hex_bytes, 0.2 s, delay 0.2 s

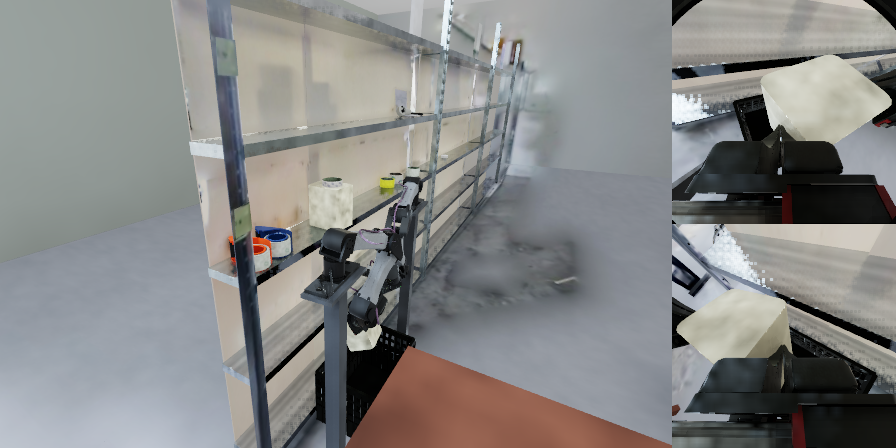R 110 861 1286, -92 37 -13, -5 23 97, 0. L 62 867 1151, -41 51 76, 74 -30 60, 0. Camera 522, 0 35 94, 100 0 0

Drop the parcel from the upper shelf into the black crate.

79082384C8177DD820FFF7A47BB8507FC7EE7E0FFF
